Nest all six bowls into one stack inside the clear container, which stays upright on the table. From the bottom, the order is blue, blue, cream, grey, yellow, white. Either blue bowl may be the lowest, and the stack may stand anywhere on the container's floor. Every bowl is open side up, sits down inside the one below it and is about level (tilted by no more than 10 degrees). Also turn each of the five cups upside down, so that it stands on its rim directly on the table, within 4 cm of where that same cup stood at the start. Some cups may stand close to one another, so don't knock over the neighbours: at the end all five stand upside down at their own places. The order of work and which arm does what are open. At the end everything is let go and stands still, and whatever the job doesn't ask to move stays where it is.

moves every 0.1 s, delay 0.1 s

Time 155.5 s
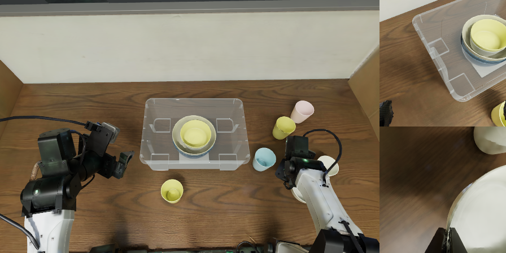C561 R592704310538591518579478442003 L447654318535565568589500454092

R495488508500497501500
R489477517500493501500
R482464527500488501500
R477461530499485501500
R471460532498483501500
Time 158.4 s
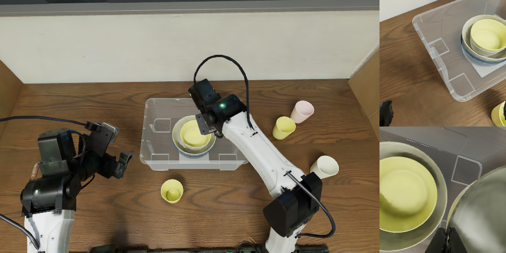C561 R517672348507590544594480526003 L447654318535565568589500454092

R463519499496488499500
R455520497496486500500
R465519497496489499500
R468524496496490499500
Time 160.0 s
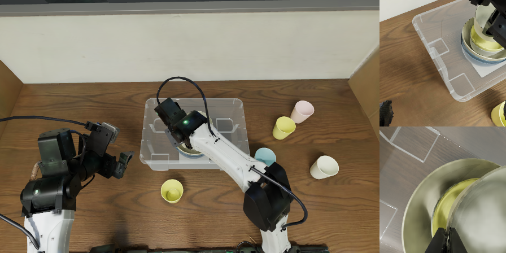C561 R492686347495588547587481545003 L447654318535565568589500454092

R500535492493497496500
R501535492493497496500
R502533492492497496500
R502529492493497496500
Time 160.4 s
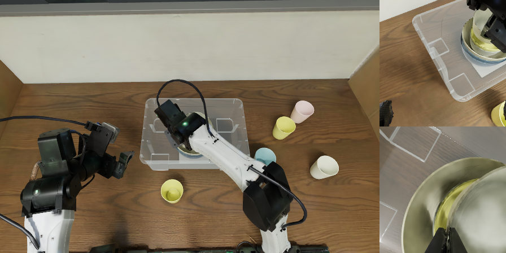C561 R491688347495588547587481546003 L447654318535565568589500454092

R501527492493497496500
R502526492493497496500
R502526492493497496500
R501523493494497497500
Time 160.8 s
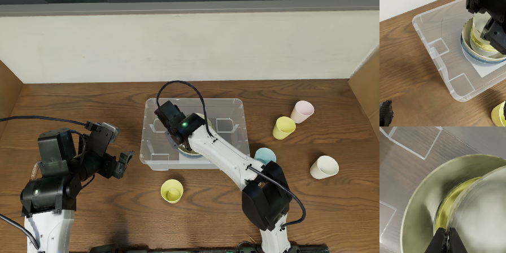C561 R491691347496589545586480546003 L447654318535565568589500454092

R500514495496498498500
R500504498
hold
hold
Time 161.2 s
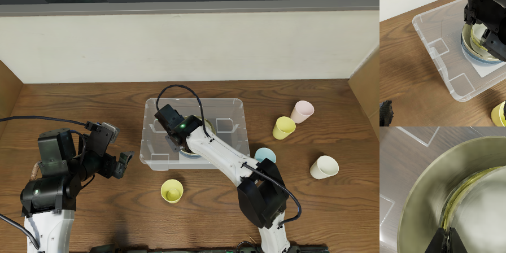C561 R492695345497591541585480549003 L447654318535565568589500454092

hold
R500499500500500500514
R500499500500500500511
R500499500500500500506
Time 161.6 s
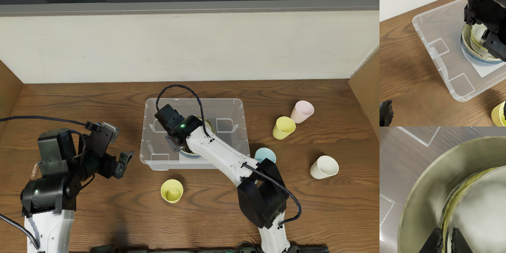C561 R492696345497591541585480549012 L447654318535565568589500454092

hold
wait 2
R497484503502500502500 L509506496500501500500
R495470506504500503500 L518512491499503501500
R492461510506500505500 L520515489499503501500
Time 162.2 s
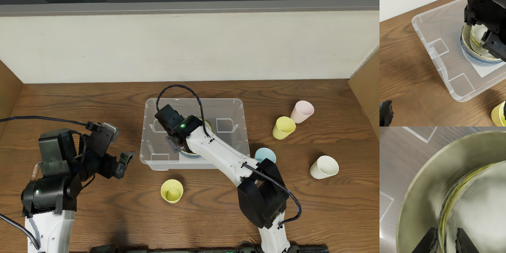C561 R492695345498592540585480550015 L449655317536565567588500453092

R500455508506500506500 L521520487498502501500
R512455501504500505500 L522526485497501501500
R519454499503499505500 L521529485496501501500
R525451503506498508500 L519529484496500501500
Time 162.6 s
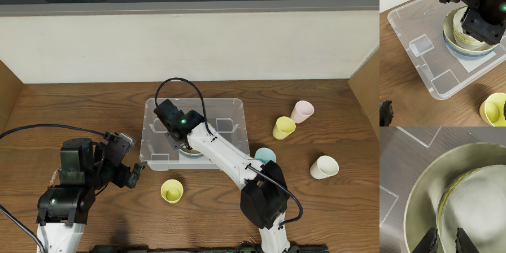C561 R493688344497592540584481551015 L457661312540566564585501447092

R533454507508496510500 L519530483496500502500
R539464506507495510500 L521532481496500502500
R530478501504495507500 L513523488497499502500
R528484499502493506500 L510524487497498502500
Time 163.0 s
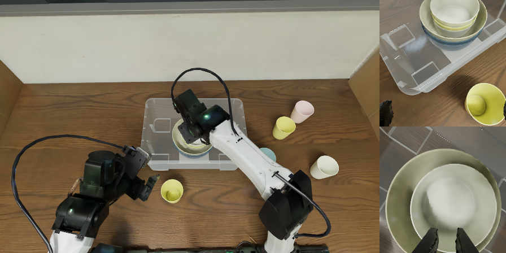C561 R503677346489589544584485551015 L466670306542569559582500442092

R530485497503492507500 L512526484497499502500
R537481497504491508500 L516532479497500502500
R529479497504493507500 L510524486498499502500
R528478495505491508540 L508524487497498502500
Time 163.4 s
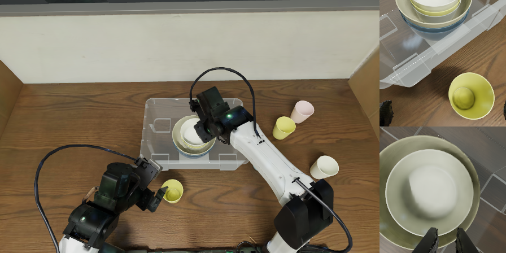C561 R513676346482588544582489556015 L472679300544571555579499439092

R530480493505490509540 L510526486498498503500
R536480492505490509540 L512531482497500503500
R537476491506490510538 L509531489498498502500
R535475488507488511526 L507529497499497502500
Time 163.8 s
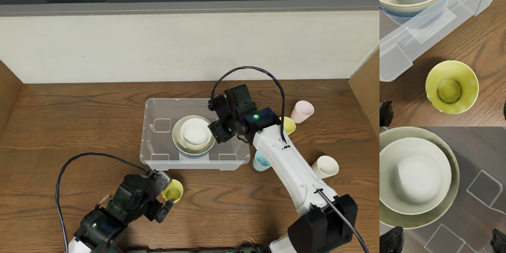C561 R525672345474586544580494560076 L477687294544573551576499435092

R533476486507487511508 L506529500499497502500
R532476483508486510500 L502522500498497502500
R530476480508486510500 L498514499498497503500
R529476479508486511500 L498507500499497502500
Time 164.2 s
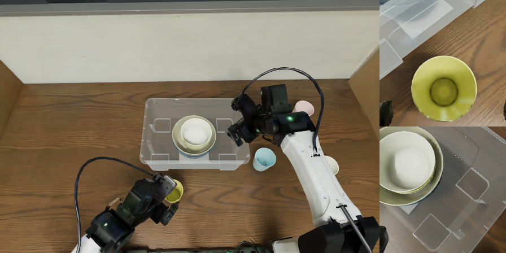C561 R539667343462581545575498566092 L480694294544574551576499435092

R527475479509486511500 L498505501
R522475480510486510500 L498504501
R516475482511487509500 L498504501
R511475486511489507500 L499504500
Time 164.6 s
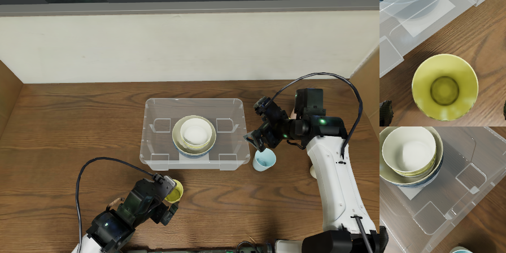C561 R550663337451576543569504572092 L479694294543575551577500436092

R508475488511491506500 L499503500
R507475491511492505500 L499502500
R506475493511494504500
R505475494511495503500
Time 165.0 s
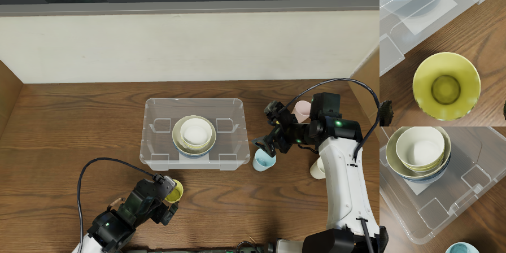C561 R554661334444572541564506577092 L479695294541575551578500437092

R505476495510496503500
R506476495510496503500
R506476495510497503500
R505478496509497502500
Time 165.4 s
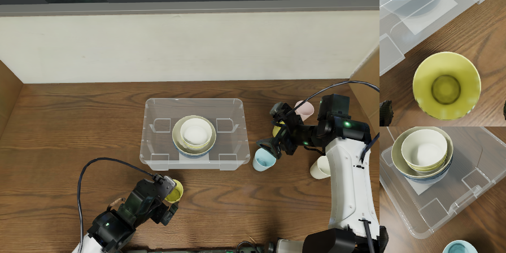C561 R557659332441569542561505579092 L479695294541575551578500437092

R503480497508498502500
R501481499508498501500
R501484499506499501500
R501484500506500501500
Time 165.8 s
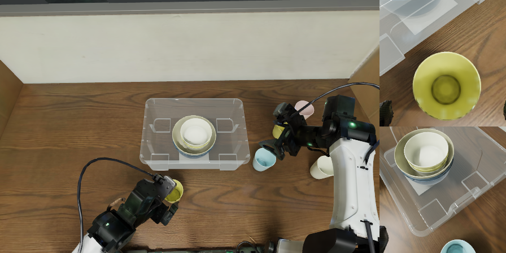C561 R557658331439567542559503581092 L479695294541575551578500437092

R501484500506500502500
R501485500505500502500
R500487500505500501500
R499490499503500500500
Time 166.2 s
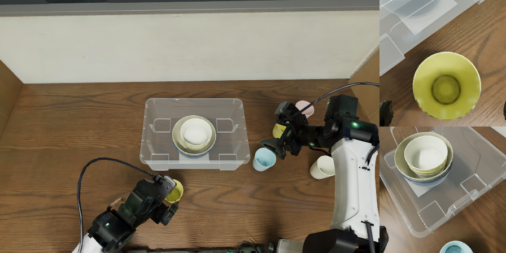C561 R558656331438566543559502581092 L479695294541575551578500437092

R500494499
R500498500
hold
hold
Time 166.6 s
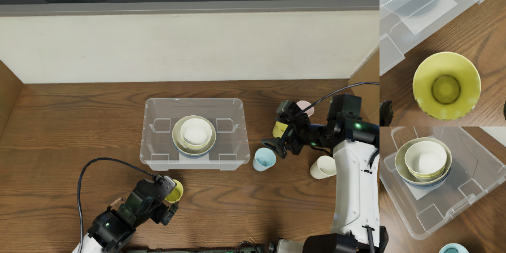C561 R558654331438564545559500581092 L479695294541575551578500437092

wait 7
L505507505
L509515510
L508522511
L506527509
L505523507
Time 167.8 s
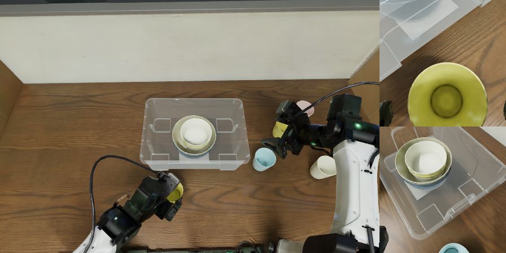C561 R558654331438564545559500581092 L482700298542574552578500437092

L504520505
L502516502
L501512501
L500506500
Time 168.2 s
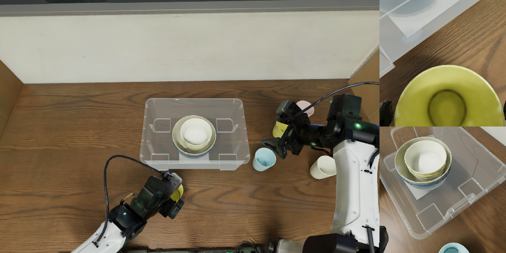C561 R558654331439565545559500581092 L484706300542575552578500437092

L500503500
hold
hold
L499501500500499500495
L499501500500500500495
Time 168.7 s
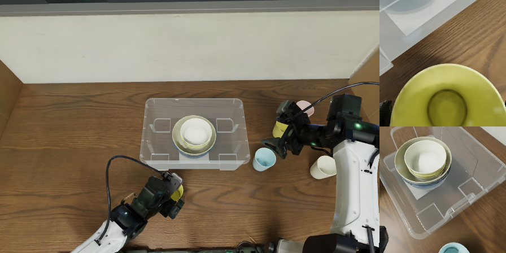C561 R558654331439565545559500581092 L484707300542575552578500437091

L499500500500500500492
L501499500501500500492
L500499500501500500492
L500499500500499500492
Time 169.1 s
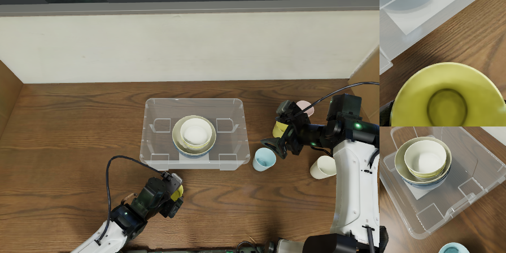C561 R558654331439565545559500581092 L483707300542575552578500437080

L499500500500499500492
L499499501500499500492
L499499501500499500495
L500499501500500500495
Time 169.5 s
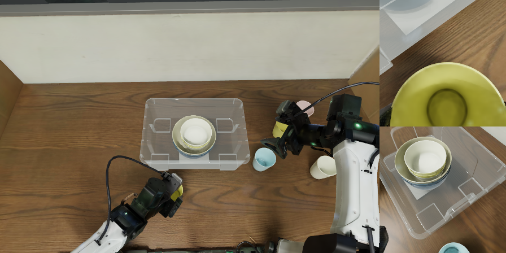C561 R558654331439565545559500581092 L483707300542575552578500437076

L503479504503500497506
L507459508506500495500
L507448508506500495500
L508442509506500495500
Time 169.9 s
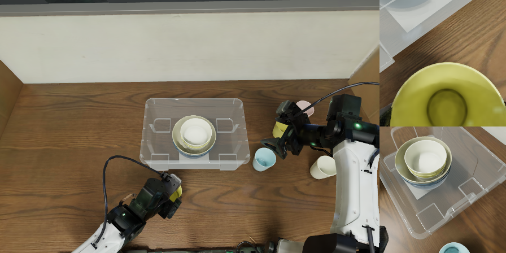C561 R558654331439565545559500581092 L483704299541575551578500437076

L504447505503500498500
L503450503501500499500
L503451504501500498500
L503451504502500498500
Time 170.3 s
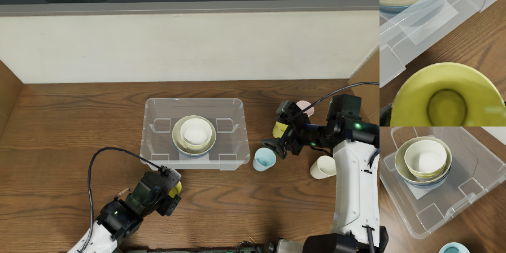C561 R558654331439565545559500581092 L482692298540577550578500437076

L504463504503500497500
L505474504504501496500
L504483503503500497500
L503485503503501498500
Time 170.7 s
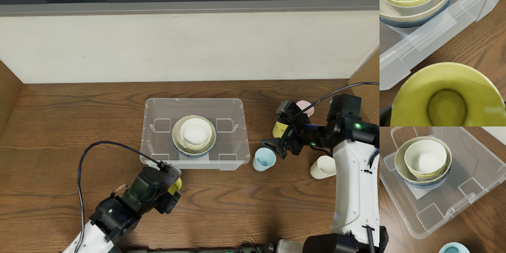C561 R558654331439565545559500581092 L483685299540577550578500437076

L503485503503500498500
L503485503503500497500
L503487503502500498500
L502492502
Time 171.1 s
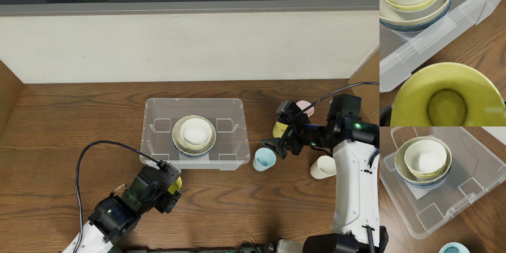C561 R558654331439565545559500581092 L483683299541575552578501438076

L501496501
hold
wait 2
L497503499494495499500
L494506498488489498500
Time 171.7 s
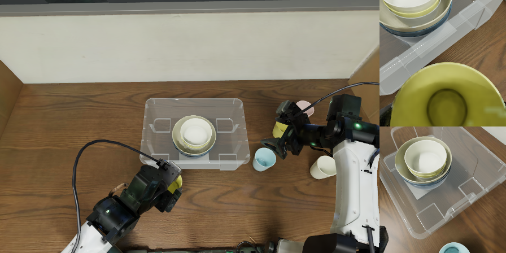C561 R558654331439565545559500581092 L483681299541575552578500438076

L492508499484484496500
L491510500483481495500
L491510499482480494500
L492509498482480494500
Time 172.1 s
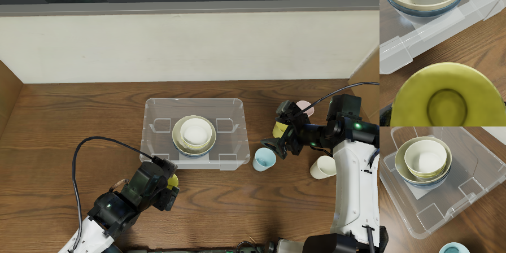C561 R558654331439565545559500581092 L480683298534582546587491451076

L492509498481480493500
L493509497481480493500
L494509497481480493500
L495509496481480493500
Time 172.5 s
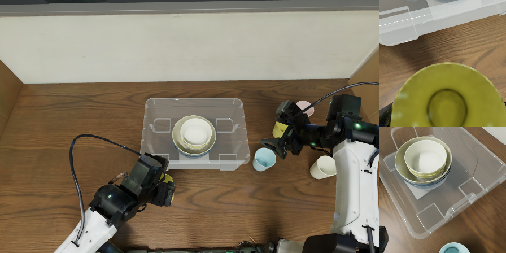C561 R558654331439565545559500581092 L476686297529588537594480473076

L494509496481480492500
L494509496481480492500
L495509495481481492500
L496509495481481492500
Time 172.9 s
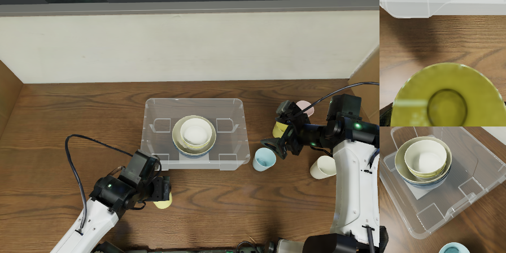C561 R558654331439565545559500581092 L473688296527593526596472498076

L495510494481481492500
L495511494481481492500
L496512494481481492500
L497512494481481492500
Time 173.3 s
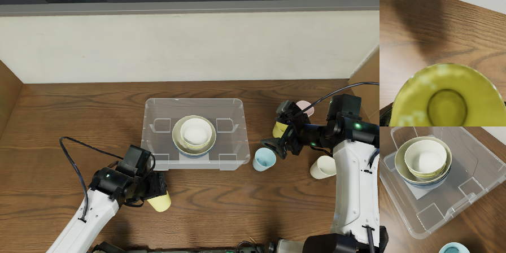C561 R558654331439565545559500581092 L470691295529595514592469523076

L496513493481481491500
L496514493480480491500
L496515492480481491500
L496518490479481491500
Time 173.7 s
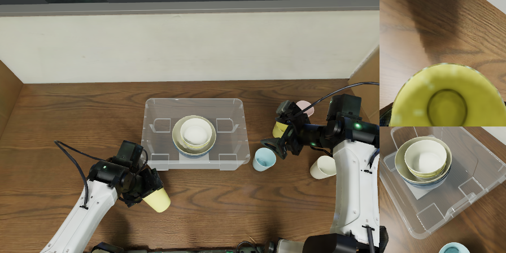C561 R558654331439565545559500581092 L467694295533594505583468546076

L496519488479481491500
L496520485478481491500
L496522482477481491500
L496523481476481490500
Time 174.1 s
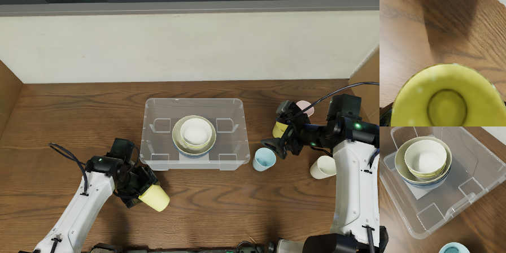C561 R558654331439565545559500581092 L465698295540592498569471566076

L496522481476480490500
L497522481476480490500
L498520481477480489500
L498520481477480489500
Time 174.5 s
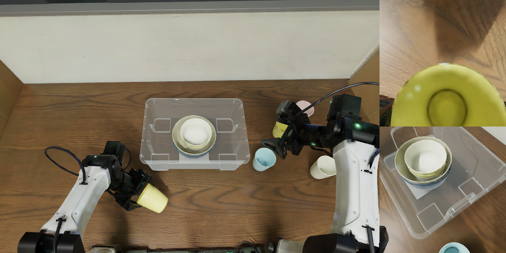C561 R558654331439565545559500581092 L462703293548587490552481583076

L499522482478481489500
L500522483480483490500
L502518485484487491500
L504516488489491493500
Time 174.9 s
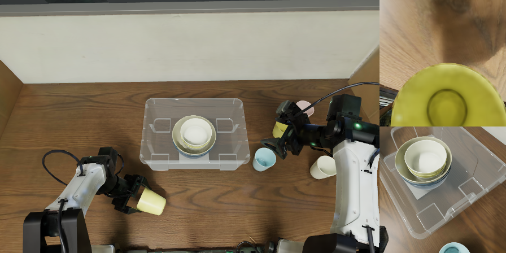C561 R558654331439565545559500581092 L460708290557580484534494594076

L505515490493494494500
L504515488493496495500
L504515487493496496500
L504514487493497496500
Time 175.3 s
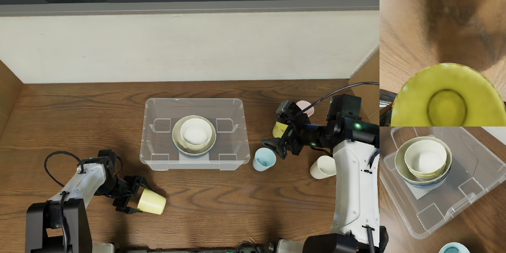C561 R558654331439565545559500581092 L460712291560579485530496595076

L504513487494497496500
L504514488494497496500
L504512487494497496500
L504510487494498496500
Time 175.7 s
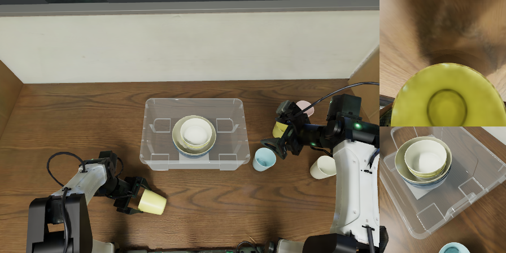C561 R558654331439565545559500581092 L460714291560578485529496595076

L504507487494498496500
L504506488495498497500
L504506488495498497500
L504505488495498497500
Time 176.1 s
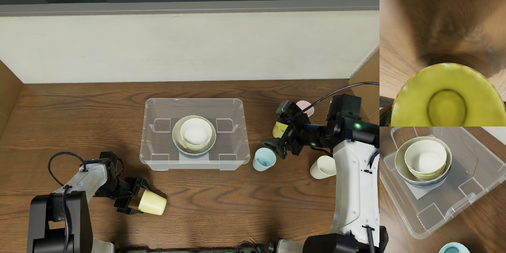C561 R558654331439565545559500581092 L460715290561578484529497596076

L503504490496498497500
L502502494497498498500
L501501498
hold
